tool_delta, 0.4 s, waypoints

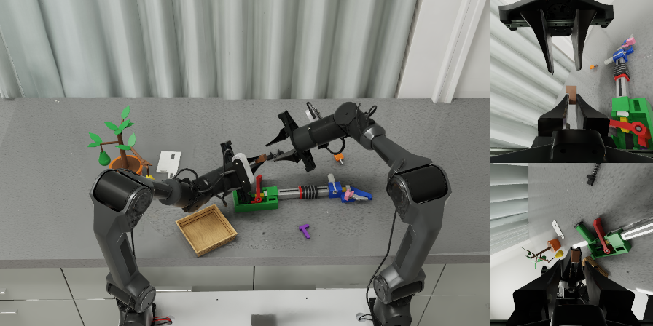R 83 901 968, -75 63 20, 47 73 -50, 36. L 29 946 970, 71 14 69, 36 77 -53, 10. Camera 1065, 0 70 71, 100 0 0

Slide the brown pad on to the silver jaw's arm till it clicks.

R498495510504497503501 L500490504507502495490
